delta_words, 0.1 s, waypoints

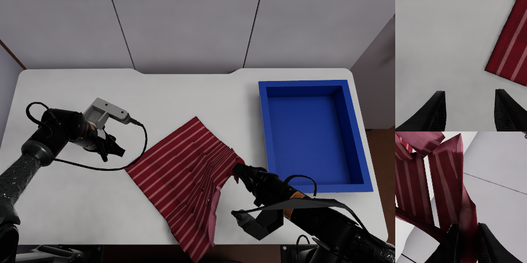R 92 658 176, -64 47 61, -48 -86 16, 12. L -250 789 286, 8 98 16, 89 0 -45, 36. Camera 951, 0 93 38, 100 0 0

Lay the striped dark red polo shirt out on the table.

R near 1 tipaway 0 close 12 L right 28 down 31 away 15 tipnear 4 cw 9 tipleft 2 close 1
